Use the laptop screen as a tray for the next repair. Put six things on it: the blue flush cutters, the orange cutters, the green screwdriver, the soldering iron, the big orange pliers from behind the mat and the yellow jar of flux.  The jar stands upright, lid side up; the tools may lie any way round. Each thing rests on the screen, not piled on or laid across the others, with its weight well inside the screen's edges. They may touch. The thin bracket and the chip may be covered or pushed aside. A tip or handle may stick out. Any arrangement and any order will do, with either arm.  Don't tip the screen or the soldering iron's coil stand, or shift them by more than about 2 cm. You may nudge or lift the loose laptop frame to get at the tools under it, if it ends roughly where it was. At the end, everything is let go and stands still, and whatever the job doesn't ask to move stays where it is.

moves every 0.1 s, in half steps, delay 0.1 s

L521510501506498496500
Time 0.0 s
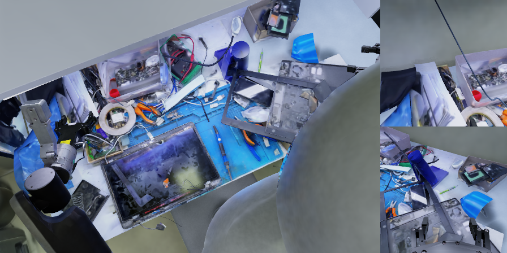C574 R609642337437558552565503576070e655615224 L419670308488556582599500515069e466661192

L540520500511498493500
L556530497512496490491
L558532498513494488491
L562532500512492485485
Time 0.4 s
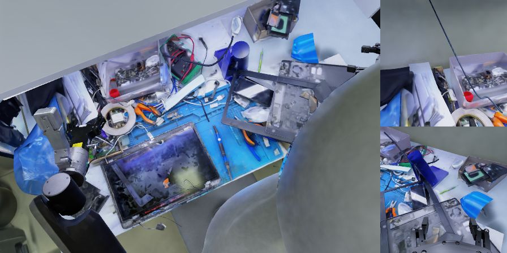C574 R609642337437558552565503576070e655615224 L427674309488550586598494517064e476663190

L560532499510490485490
L562530500509488482486
L563530498507486481490
Re500500500 L539518499502492488486e530492481
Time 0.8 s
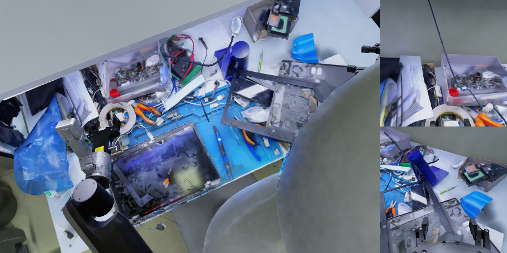C574 R609642337437558552565503576070e655615224 L438680309486545588595483524048e492664188

L539518499499488485490e521492482
Re500500500 L524512498499492491494e508494484
Re500500500 L520508499e497496486
Re500500500 Le480496486
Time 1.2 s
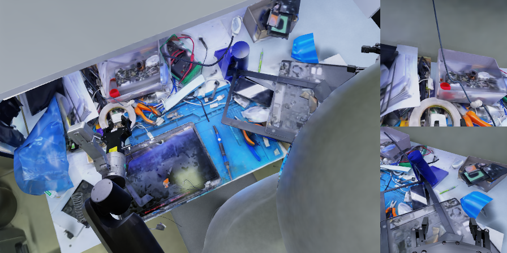C574 R609642337437558552565503576070e655615224 L444682309484546587592475530036e497663186

L524512498497492490500
Re500500500 L525512501497492490494e513496494
Re500500500 L518504503500498494494e492496486
L522512498497492490500
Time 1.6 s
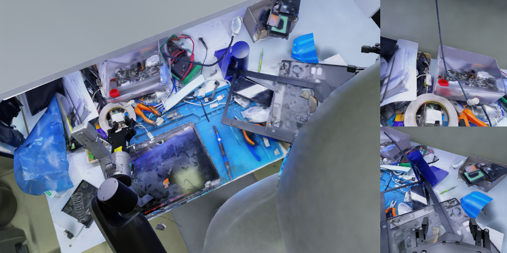C574 R609642337437558552565503576070e655615224 L447684309483547586589471534033e498662185

Re500500500 L522512498497492490500e512498496
Re500500500 L516504502500498494500e489496490
L522510499495492490500
L523512500495492490500
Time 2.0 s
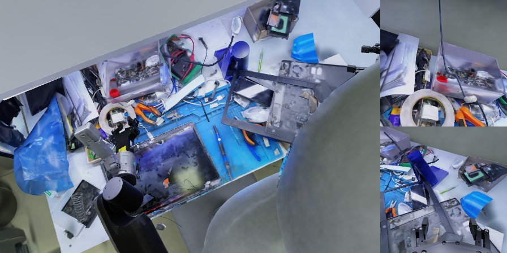C574 R609642337437558552565503576070e655615224 L450685308481550585586467539031e497662183

Re500500500 L518502503500496494500e490498492
Re500500500 Le465496480
L518510498493494491500
Re500500500 L517510500495494492500e504502506
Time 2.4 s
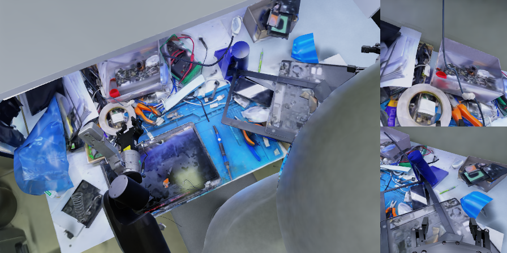C574 R609642337437558552565503576070e655615224 L453687308480553583582463543031e498662183

L523504506496492488500
L517508500493492489500
Re500500500 L515500506498494493500e492502499
Re500500500 L505498504e465500485
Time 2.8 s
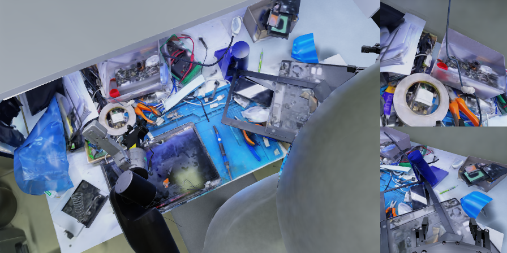C574 R609642337437558552565503576070e655615224 L456689308480558579577460549031e501662185

L510504502496496494500
L516510502493492489500
Re500500500 L513502505496494492500e495504507
L513502505496496492500e482504502
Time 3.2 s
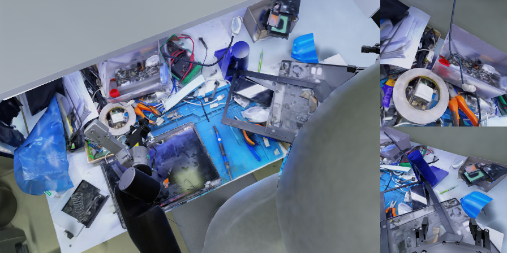C574 R609642337437558552565503576070e655615224 L458690308479561576572457554031e500663186

L510506502494494493500
L509502503498496495500
L511502504498496493500e484502503
L512506502495494492500e477504504
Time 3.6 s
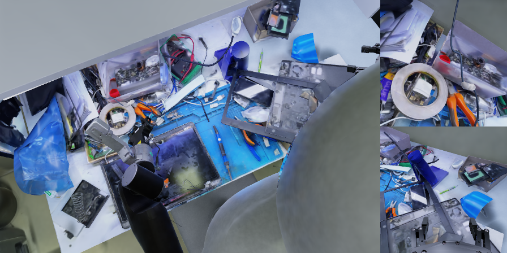C574 R609642337437558552565503576070e655615224 L460691309479564574569456557031e499663187

L512508502492494493500
L511504504495494492500
L509502503e490502505
Le481500495
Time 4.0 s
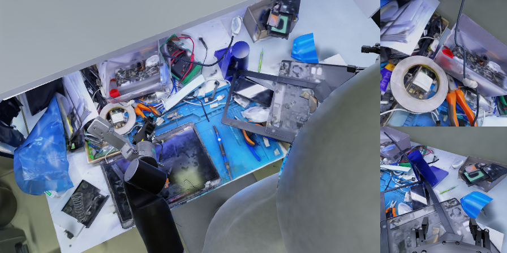C574 R609642337437558552565503576070e655615224 L462692309480568570563454563031e498664190

hold
hold
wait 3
L503508510
L504514518
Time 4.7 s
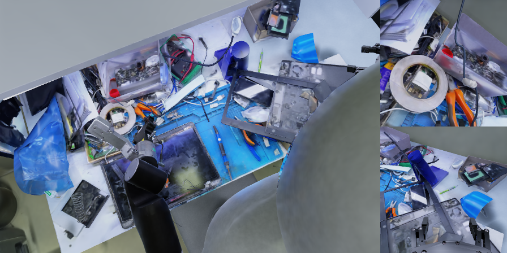C574 R609642337437558552565503576070e655615224 L462692309480568570563454563031e495664189

L504520523e465504508
L502524524e457504507
L498524516
L501518515
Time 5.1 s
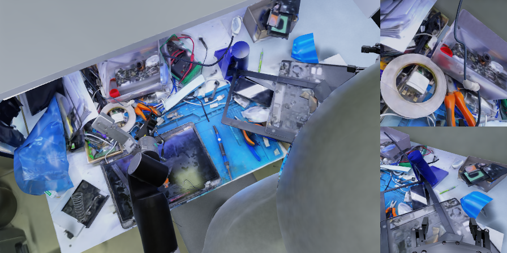C574 R609642337437558552565503576070e655615224 L463697313480568570563454563031e491665191

L500512511
L500508506e477500500
L501504503502500501469e478498496
L500502500499502502469
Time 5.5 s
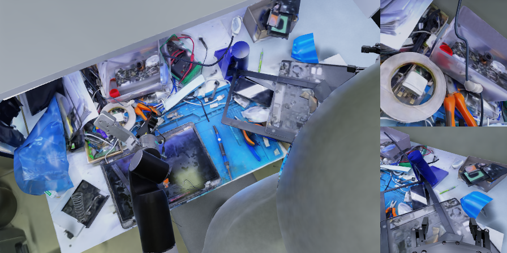C574 R609642337437558552565503576070e655615224 L463699315480568570563454563025e488665192

L500500500499500502480
L501500498500500500483
L503502499500500500483
L503502499500500500483
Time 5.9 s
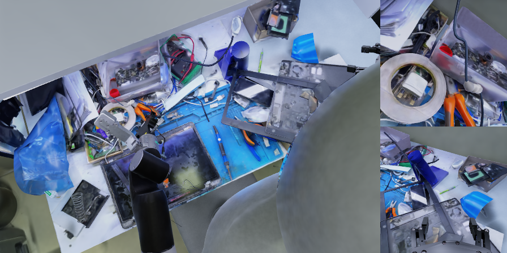C574 R609642337437558552565503576070e655615224 L463699315479568570563454563017e487665192

L515500493
L529498485
L537498482
L539500482
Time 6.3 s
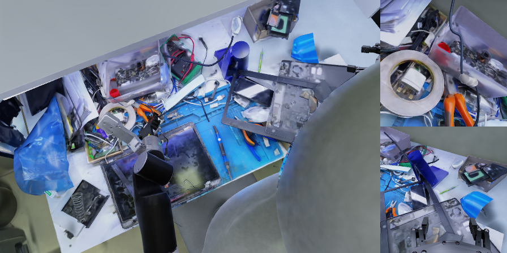C574 R609642337437558552565503576070e655615224 L465698314479568571563454563017e488665191

L539498480e496494477
L538496478e492492476
L534488478501504503490
L525480477504502506490
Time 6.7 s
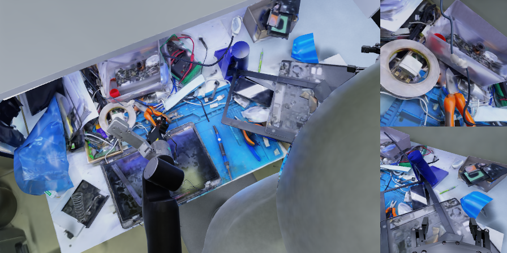C574 R609642337437558552565503576070e655615224 L472697310479568570563455563017e489663186

L518474479504500508490
L519474477504500508490
L511482487
L504494495
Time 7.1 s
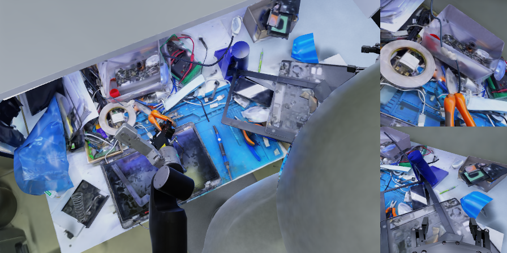C574 R609642337437558552565503576070e655615224 L476693306476565572566456561017e489661181

L497496501
L497496501
L497496501
L497496501
L497496501
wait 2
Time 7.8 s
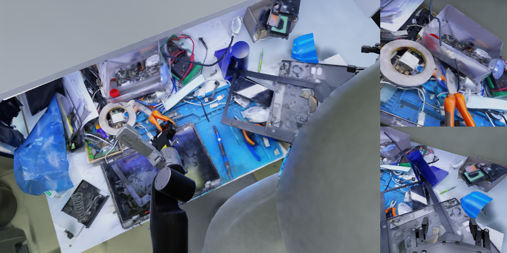C574 R609642337437558552565503576070e655615224 L476693306476565572566456561017e488660179

hold
L491496484503510503490
L482492468504522506490
L469498446501526509490
L465500438500526511490
L463504433498524510490
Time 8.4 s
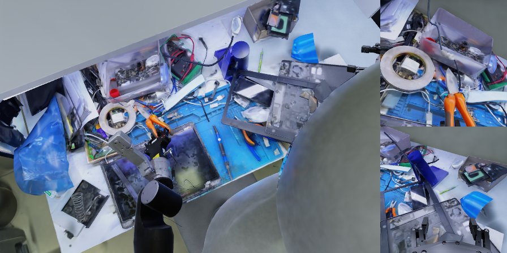C574 R609642337437558552565503576070e655615224 L473691299484561578576457549017e479654170

L463506433497522509490
L463508433495520509490
L465510434493518508490
L465510434491518507490
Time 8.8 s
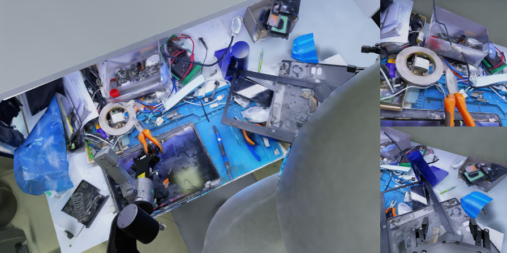C574 R609642337437558552565503576070e655615224 L466691287493561579585463537017e467639157

L465510434491518507490
L465510434489516507490e480426467
L466512432487516506490e488430470
L465514434487516506490
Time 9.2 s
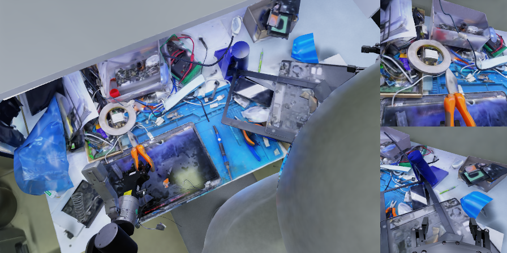C574 R609642337437558552565503576070e655615224 L460692276499565576590468528017e461625151

L464516436487516506490
L475514457490510503490
L479516465492508504490
L483516466492510504490
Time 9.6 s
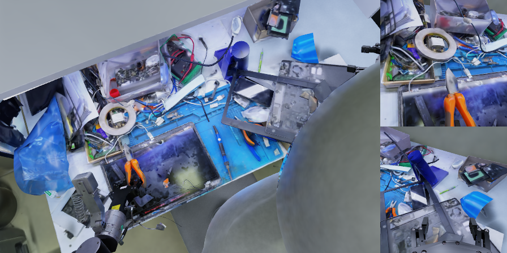C574 R609642337437558552565503576070e655615224 L454694265506570571594473519017e459614147

L479516465492510504490
L484512473493506502490
L489516483e512508496
L496518492e513518499
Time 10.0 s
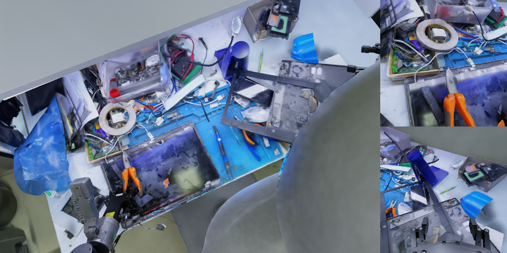C574 R609642337437558552565503576070e655615224 L452696260508573568596475515017e457610147

L497518497500500500490
L497516497
L497514497
L499514497
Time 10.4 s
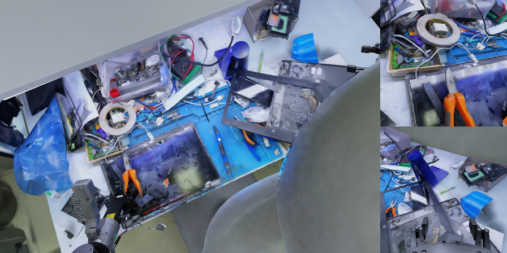C574 R609642337437558552565503576070e655615224 L451699258508574567596476514017e459612147

L499514497498502499490
L499510497498502499514
L498504499500500500513e507508498
L498502499500498500511e510508497
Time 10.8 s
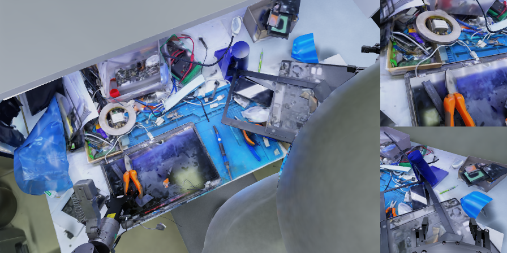C574 R609642337437558552565503576070e655615224 L451701258509574567596476513022e458613147

L499504497
L500502496
L501502496
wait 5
L494480500
L488458498
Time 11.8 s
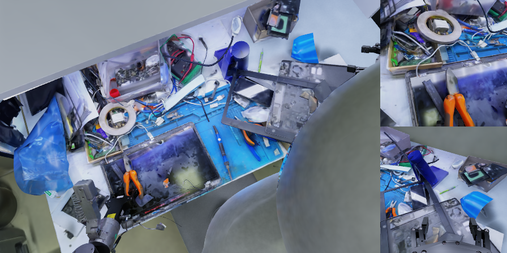C574 R609642337437558552565503576070e655615224 L451702258508574567596476514028e459614147

L476444506502506511500
L470444512505508521500
L466446517507508526508e525504490
L461448518509508527508e529512490
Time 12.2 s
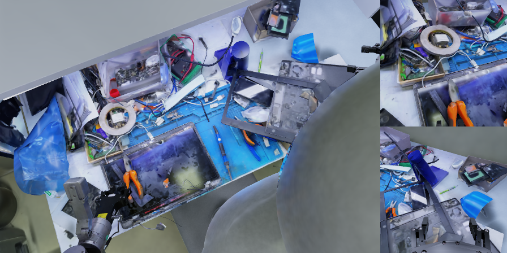C574 R609642337437558552565503576070e655615224 L446691259504573568598485510030e461610145

L453446523512504526513
L449450522510502525509
L444460518508496520513
L439468516506492513509e509528503
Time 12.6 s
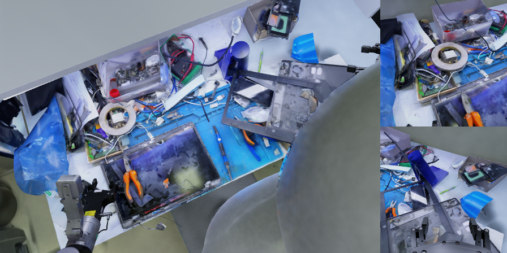C574 R609642337437558552565503576070e655615224 L437681263494569572600501508044e464612144

L432480511503482503513e507540509
L427488507503474499509
L429500501498472493512
L432506498493468489508
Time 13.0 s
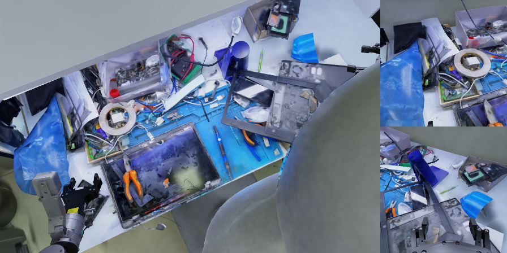C574 R609642337437558552565503576070e655615224 L424679264483569571598502521059e464618146

L436510500492468488507
L446514501490470488500
L448518498488468487500
L451518499488470487500
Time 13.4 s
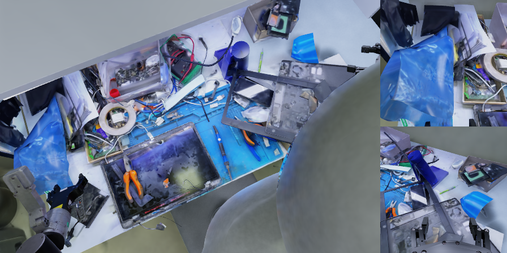C574 R609642337437558552565503576070e655615224 L412683262475577559590496544067e461627152

L452522497487470489500
L453524495486470491500e470536546
L473512503494482493500e467498520
L475512497492486497500
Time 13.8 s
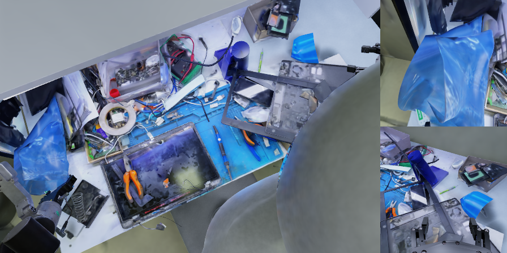C574 R609642337437558552565503576070e655615224 L404688260470584545578494563067e457637160

L474522490489484496500
L474520495491484497500e466490517
L480514497492488497500e459470506
L484514492492492499500
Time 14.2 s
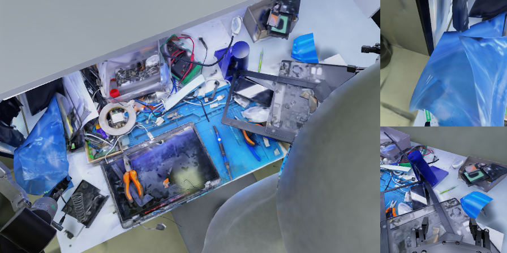C574 R609642337437558552565503576070e655615224 L400692259468588536570496571067e452636164

L486514493494492500500
L488508498496494499500e469470503
L487506500496494499500e465462502
L488510491492494499500
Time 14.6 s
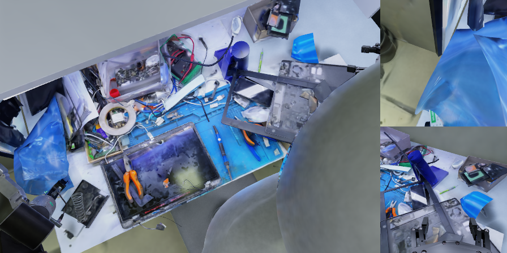C574 R609642337437558552565503576070e655615224 L397694258468589531566497575067e447632165

L489512494494494500500
L489506500497496501500
L494502500e487484501
L496498500e487484500
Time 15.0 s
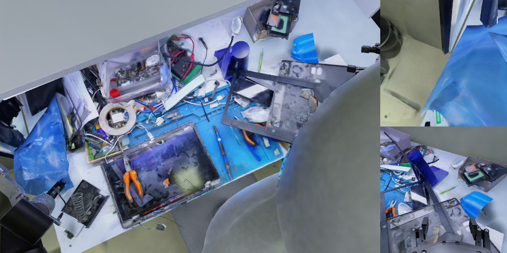C574 R609642337437558552565503576070e655615224 L396696257467591527564500577067e444630166

hold
hold
hold
L494512504
L491524507
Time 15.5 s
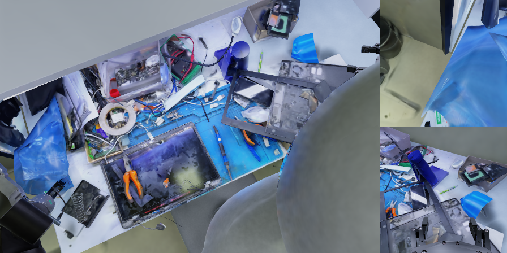C574 R609642337437558552565503576070e655615224 L395696257467591527564500577067e443628166

L488530508
L488530510
L490526511
L491520507
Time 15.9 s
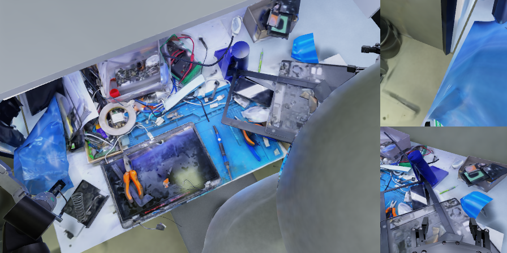C574 R609642337437558552565503576070e655615224 L394702258467591527563500577067e442629168

L493512506
L494508504
L497504503500502500460
L497500501500502500460
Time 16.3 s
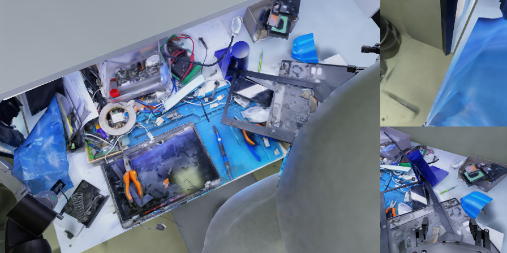C574 R609642337437558552565503576070e655615224 L393705259467591527564500577061e441630169

L498498499500502500460
L498500499500500500460
L496500499499500502460
L498498499499500502460
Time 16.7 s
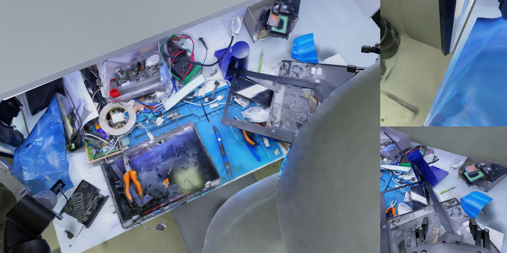C574 R609642337437558552565503576070e655615224 L393705259468591527564499577053e441629169

L503482503
L509466505
L517464511
L525472513
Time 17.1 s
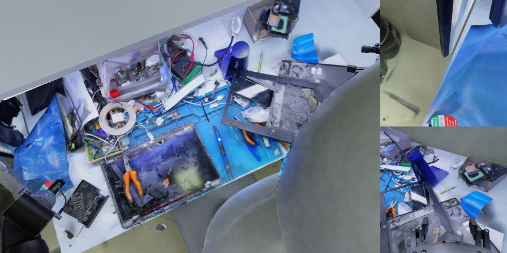C574 R609642337437558552565503576070e655615224 L394701260467591527564500577053e440629169

L532482518
L534486523
L540490525
L540490523
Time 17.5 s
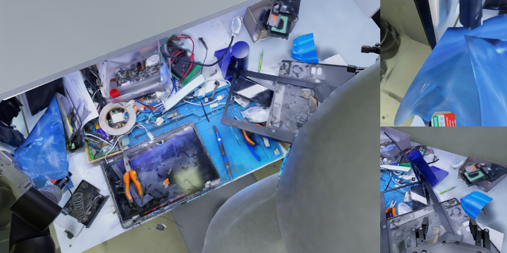C574 R609642337437558552565503576070e655615224 L399698262467591526564501577053e440629170

L524492515
L520492514
L523490513
L524490515e487490506
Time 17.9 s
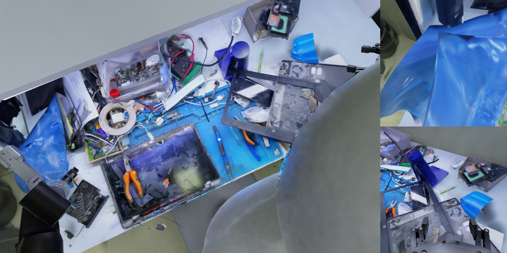C574 R609642337437558552565503576070e655615224 L404696265467591527564501577053e440631171

L514494509e486484503
L509494505
L513494505
L514492507
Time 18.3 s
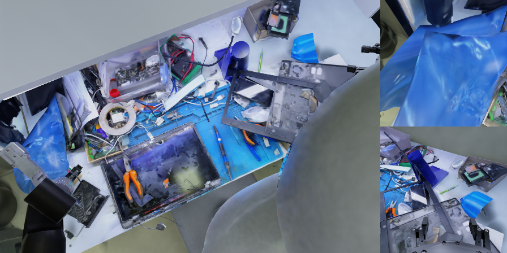C574 R609642337437558552565503576070e655615224 L408695267467591527564500577053e438629172

L512492509e485480505
L512492507e482474504
L511492504
L510498502
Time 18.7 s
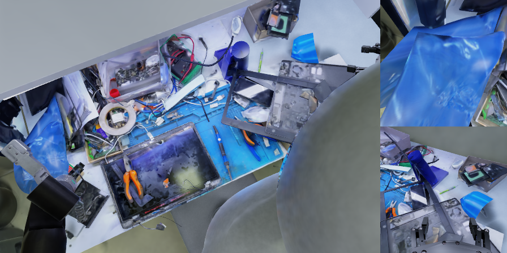C574 R609642337437558552565503576070e655615224 L410693268467590527564500577053e436626173

L504498501
L501498503
hold
L510498508498510499490
L517496511496522499490
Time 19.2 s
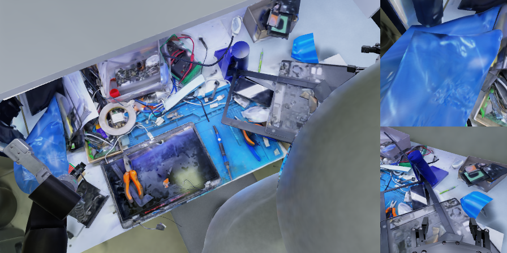C574 R609642337437558552565503576070e655615224 L411693269468591527565500576053e436626173

L525492518496532499490
L527492519496534500490
L534494519496536500490e479470509
L540494519496538500490e479470511
